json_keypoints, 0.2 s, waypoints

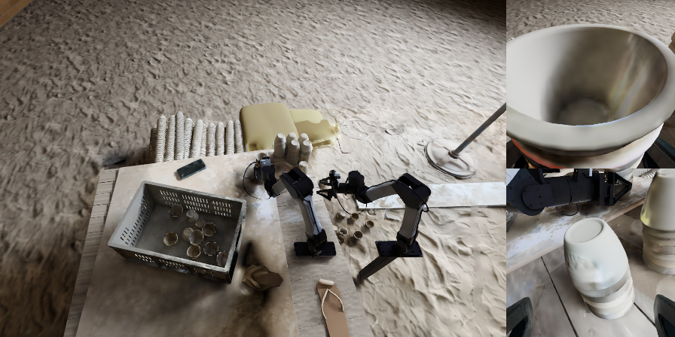R 309 148 87, 27 92 -30, 91 -35 -25, 89. L 493 453 42, 94 17 -28, 18 -98 1, 75. Camera -426 542 1255, 59 -2 -81, -2 -100 2
{"right": {"points": [277.2, 37.9, 123.5, 260.1, 166.5, 100.8, 358.3, 129.0, 73.9]}, "left": {"points": [379.6, 432.4, 76.0, 501.3, 406.2, 42.4, 484.4, 499.3, 41.8]}}

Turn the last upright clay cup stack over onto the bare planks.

{"right": {"points": [274.3, 33.5, 116.1, 257.6, 161.9, 90.3, 355.4, 121.5, 60.4]}, "left": {"points": [380.2, 433.1, 75.5, 501.6, 409.8, 42.2, 485.4, 497.8, 41.7]}}
